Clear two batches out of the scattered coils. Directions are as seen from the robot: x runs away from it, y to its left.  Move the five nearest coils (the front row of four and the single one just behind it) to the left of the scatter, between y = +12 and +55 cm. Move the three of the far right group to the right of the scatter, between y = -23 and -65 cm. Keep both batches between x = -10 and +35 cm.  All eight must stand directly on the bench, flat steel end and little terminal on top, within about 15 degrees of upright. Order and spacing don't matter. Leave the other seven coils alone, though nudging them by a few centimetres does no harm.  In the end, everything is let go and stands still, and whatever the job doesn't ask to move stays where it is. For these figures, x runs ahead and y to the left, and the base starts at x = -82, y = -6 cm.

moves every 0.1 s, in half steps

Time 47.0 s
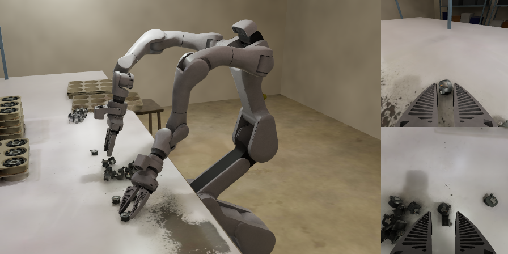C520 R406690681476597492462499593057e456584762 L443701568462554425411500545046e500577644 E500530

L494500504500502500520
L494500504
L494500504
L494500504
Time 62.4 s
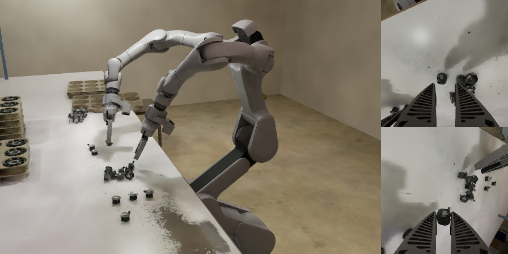C520 R402686701499574433511434426033e463589797 L440688669456590501503503400045e518555617 E500530

R491516546480576441490 L495524517491510501500e476520516
R492520546480572436490 L500518504
R489518543476570435490e536550546 L500508500
R495522541476566430490e536554540
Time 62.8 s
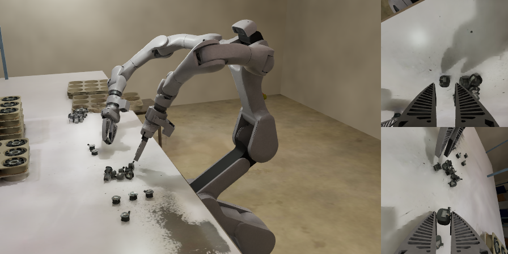C520 R400686708494563422446433450033e468597805 L440690670457590501500501400045e516557619 E500530

R498532544475566426490
R497538540476562424490
R502542537474558423490
R507550533474550423490
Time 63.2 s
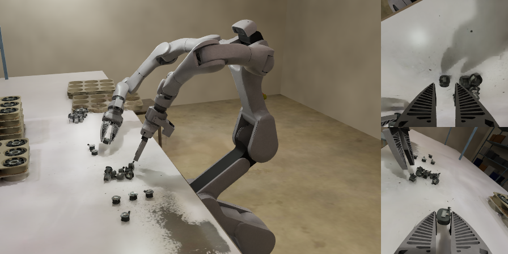C520 R397689714488550414405468494033e474605810 L439690670456590501500500400045e516557619 E500530

R508556529474546425490
R512568520484528448490
R517574511492514471490
R514554501499504487490
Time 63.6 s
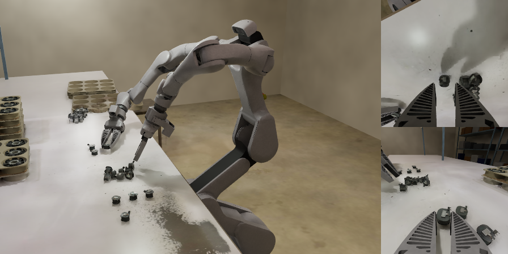C520 R397699717486544411401498515033e476614809 L439690670456590500500500400045e516557619 E500530

R515538500502498494490
R508516497501498498526
R506508496499500497526
R507502494498500499520
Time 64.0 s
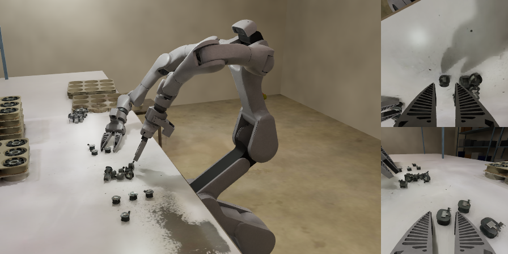C520 R398702717486544411401500515056e477617807 L439690670456590500500500400045e516557619 E500530

R507502494
R506502496
R507504498
R505502498
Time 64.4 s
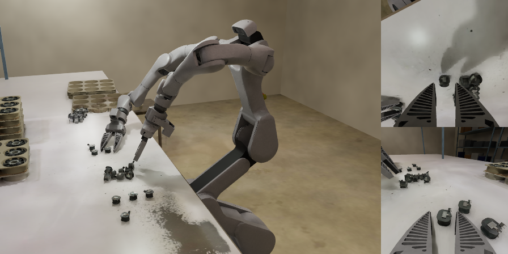C520 R398702717486544411401500515057e477617807 L439690670456590500500500400045e516557619 E500530

R505502498
hold
hold
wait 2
R499492504 L493510502
